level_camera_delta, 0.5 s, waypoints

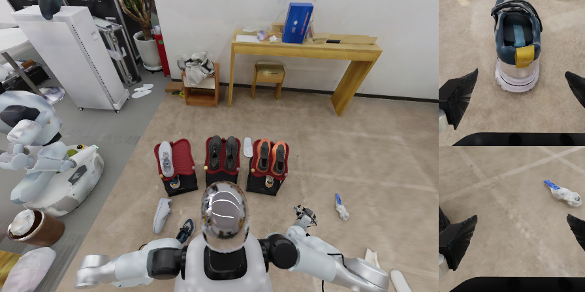R 590 1228 465, 58 47 66, 75 0 -66, 93. L -313 1449 292, 32 71 62, 89 0 -46, 93. Camera 1557, 0 77 64, 100 0 0

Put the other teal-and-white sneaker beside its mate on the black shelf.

R500500500500500500501 L517536532501499500501
